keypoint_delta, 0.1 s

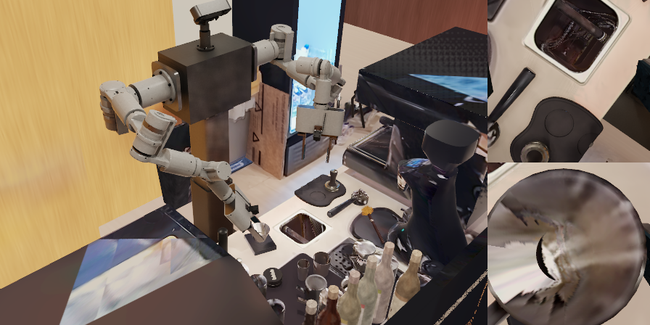R 56 1213 1340, 57 82 0, 2 -1 -100, 70. L 255 995 1488, -5 97 -24, -97 0 22, 78. Base. Camera 1282, 0 56 83, 100 0 0

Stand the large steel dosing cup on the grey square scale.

R498499501500500462499501543 L500500500504500499495500501 B500500500
